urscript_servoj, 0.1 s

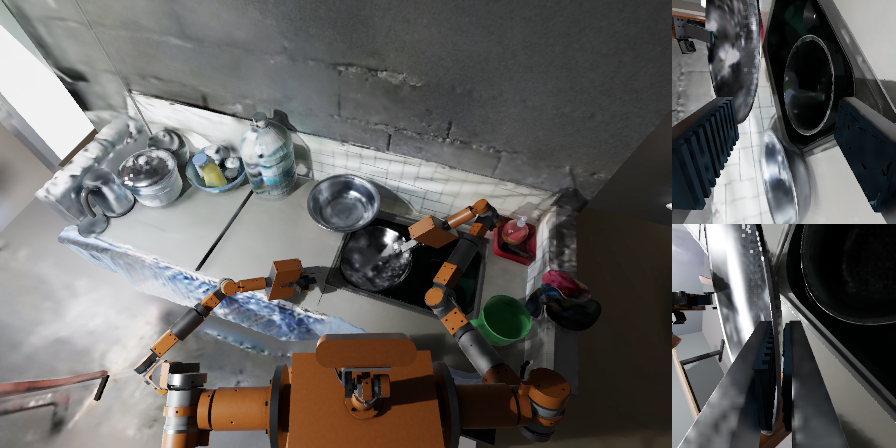R joints 153 -105 -40 -68 -9 132 -28, 534 -186 365, -8 71 -70, 18 -68 -71, 3. L joints -105 -55 131 -106 98 -37 -45, 459 131 319, 32 -87 -37, -22 31 -92, 52. Camera -116 37 1493, 56 1 -83, -1 -100 -2
servoj([2.6616, -1.8324, -0.6913, -1.1838, -0.1562, 2.3047, -0.4861]) # right
rq_move(245) # right
servoj([-1.8288, -0.9651, 2.2894, -1.8446, 1.7144, -0.6381, -0.7845]) # left
rq_move(105) # left

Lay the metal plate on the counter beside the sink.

servoj([2.6273, -1.8996, -0.6903, -1.2374, -0.1222, 2.2724, -0.3414]) # right
rq_move(255) # right
servoj([-1.7859, -1.0156, 2.2512, -1.8112, 1.5924, -0.6504, -0.5706]) # left
rq_move(109) # left
